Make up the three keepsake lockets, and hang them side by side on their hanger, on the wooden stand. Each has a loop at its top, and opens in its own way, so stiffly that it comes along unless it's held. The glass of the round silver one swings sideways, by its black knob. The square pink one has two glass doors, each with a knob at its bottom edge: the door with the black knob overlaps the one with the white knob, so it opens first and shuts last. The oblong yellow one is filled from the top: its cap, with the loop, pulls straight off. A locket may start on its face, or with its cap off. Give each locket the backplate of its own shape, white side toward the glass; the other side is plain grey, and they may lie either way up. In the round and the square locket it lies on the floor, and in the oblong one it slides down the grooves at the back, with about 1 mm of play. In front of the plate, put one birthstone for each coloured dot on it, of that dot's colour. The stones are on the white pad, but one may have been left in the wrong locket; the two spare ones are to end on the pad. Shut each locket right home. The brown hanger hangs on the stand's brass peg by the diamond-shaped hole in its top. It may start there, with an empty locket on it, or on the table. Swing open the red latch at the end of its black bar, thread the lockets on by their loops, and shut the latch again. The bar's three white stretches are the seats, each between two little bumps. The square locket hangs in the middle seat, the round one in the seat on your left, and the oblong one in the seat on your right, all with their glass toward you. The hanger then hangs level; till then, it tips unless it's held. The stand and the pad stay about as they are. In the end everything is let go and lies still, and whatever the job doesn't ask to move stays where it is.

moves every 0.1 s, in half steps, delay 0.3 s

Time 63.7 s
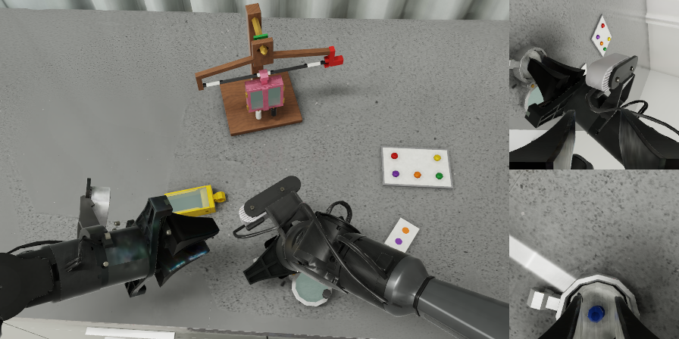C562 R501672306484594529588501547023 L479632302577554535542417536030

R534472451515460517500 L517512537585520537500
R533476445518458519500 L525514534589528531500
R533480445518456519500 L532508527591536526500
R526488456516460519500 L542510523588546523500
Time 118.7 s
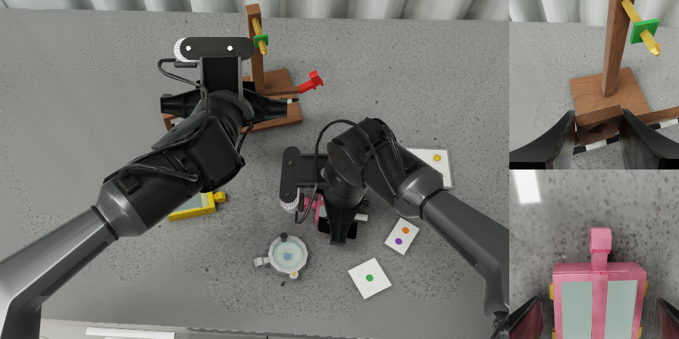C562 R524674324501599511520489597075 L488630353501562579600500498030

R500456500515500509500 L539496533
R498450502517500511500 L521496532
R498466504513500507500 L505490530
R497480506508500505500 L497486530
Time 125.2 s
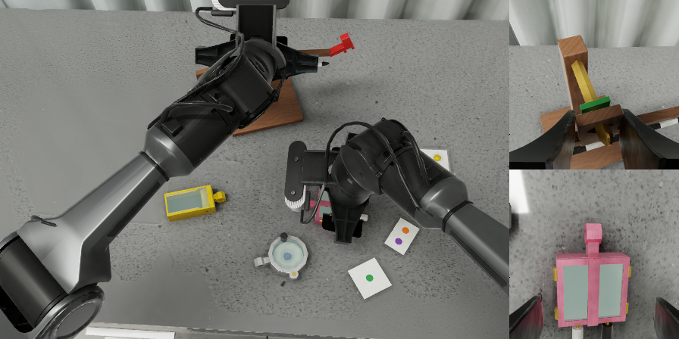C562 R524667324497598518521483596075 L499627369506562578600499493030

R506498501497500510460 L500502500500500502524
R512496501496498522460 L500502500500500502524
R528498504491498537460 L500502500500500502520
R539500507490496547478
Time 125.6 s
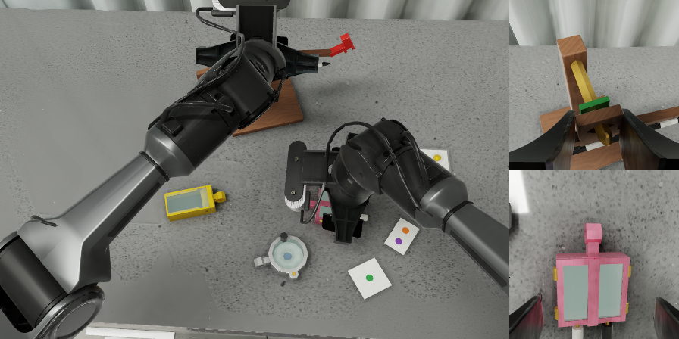C562 R524667324497598518521483596068 L499627369506562578600499493031

R539504507490496549491
R533506507490496549500
R518506504492496543500 L500496480
R508504501493496537500 L501490460
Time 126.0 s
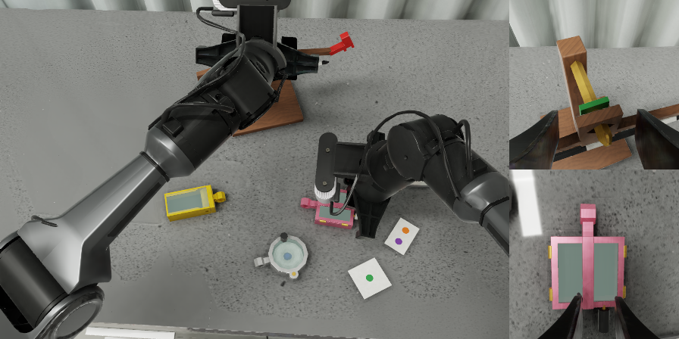C562 R530667324479597514522491597020 L499627369506561579600499492053

R496504496492498525500 L501484444500504500500
R489506493491500517500 L501474438500510498500
R485506493489500513500 L505484443498534502476
R485506493489502511500 L512498451499556506476
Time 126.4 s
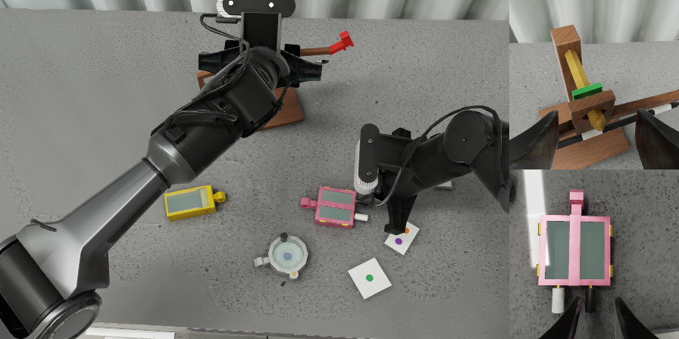C562 R535668326461591513521495598020 L500628365507562578600501491053

R487506493489502511500 L522526454499576508488
R485504493491502511500 L528544455499582508500
R487504493493500509500 L534564451499584506500
R492502495494500504500 L539572444498586504500
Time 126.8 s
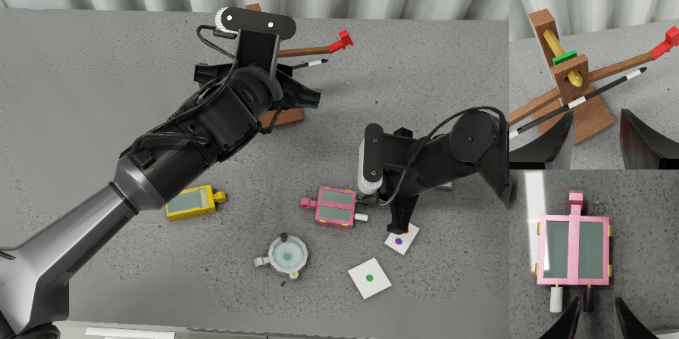C562 R535668326459590513521496598020 L501627354521563574596502471030

R498502496 L543582442496586500500
L543586442496584498500
L543586444496584498500
L543596444492584499500
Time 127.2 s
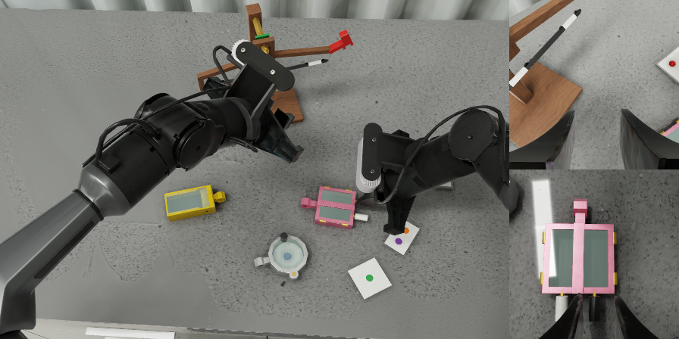C562 R534668326456589510522500598020 L504640343547570554571507430030

L541600442486584499500
L539594442484584499500
L532570451482570496500
L529544459481558494500
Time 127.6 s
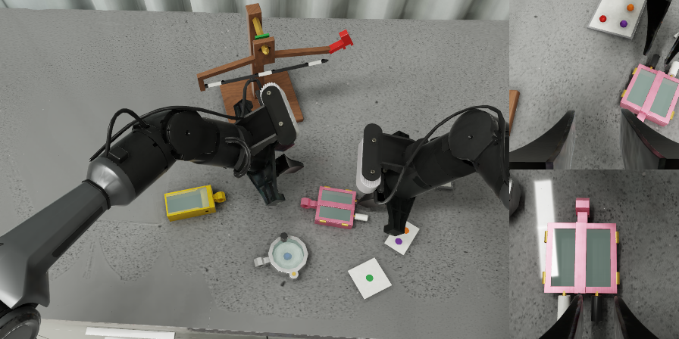C562 R534669325456589509522500598020 L508655333563573527528511405030

L524512470483534489500
L522492476483518485500
L518484478483506485500
L516482481483502485500
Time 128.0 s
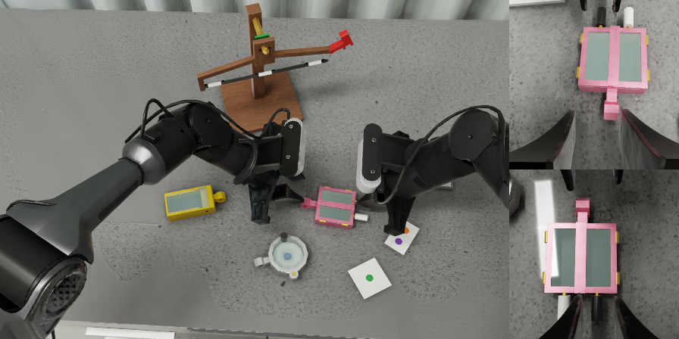C562 R534669325456589509522500598020 L509670328563578501490509401030

L518482478481502486500
L516482481481502486500
L517482483483500487500
L515484487489498489500
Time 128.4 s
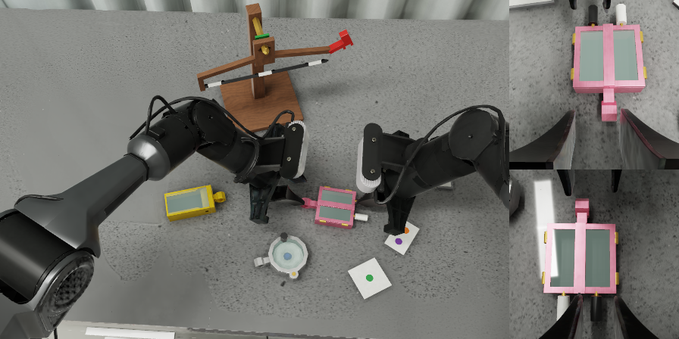C562 R534668325456589510522500598020 L509670327563578497485508401030

L513488491491498491500
L510492495496498494500
L504496496
hold
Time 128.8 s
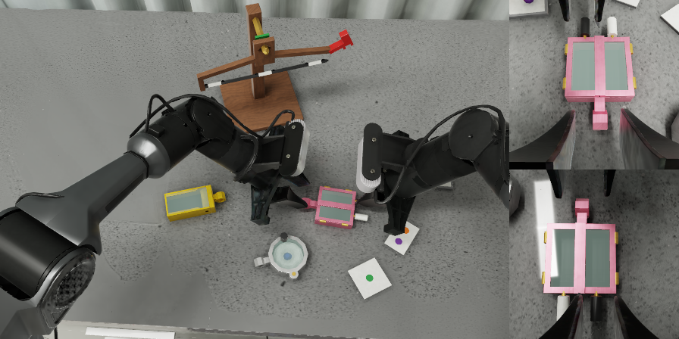C562 R534668325456589510522500598020 L510669326566575493485503401030

hold
hold
R500508498 L504512498
R500518498 L506522498
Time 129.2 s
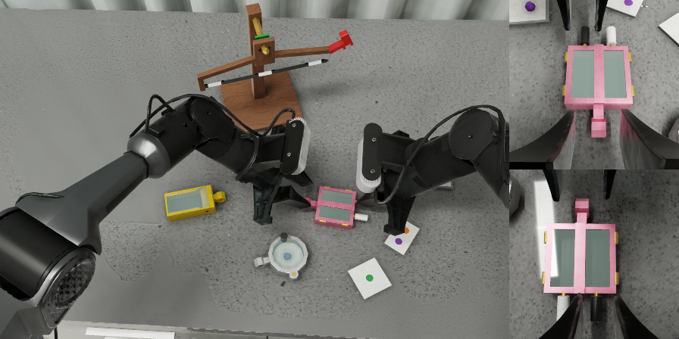C562 R534668325456589510522500598020 L511668325567574492486502401030

R500526498 L508530497500500500500
R500532500 L508536499
R500532502 L510536497500502500500
R500532502 L512536495
R500522502 L510526495
R500514500 L506514496
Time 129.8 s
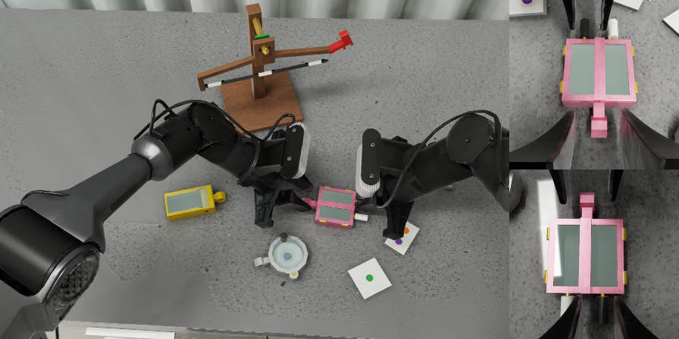C562 R534671325456589508521502598020 L511672325567573492486502401030

R500508500 L504506498
R500506500 L502504498
R500506500 L502504496
R500506500 L502504496
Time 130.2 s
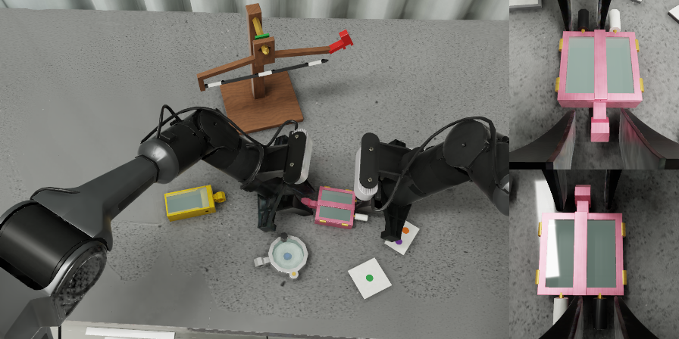C562 R534674325455589509522501598020 L512675325568573491486501401030

R500504500 L502504498
L502504498
hold
hold
